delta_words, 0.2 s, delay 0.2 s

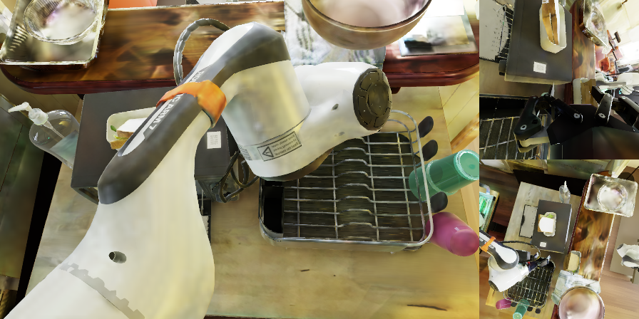R -59 571 394, -50 69 52, -4 -62 79, 83. Camera 871, -9 91 41, 99 10 0

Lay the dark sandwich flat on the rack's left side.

R right 41 down 4 away 97 ccw 2 open 1
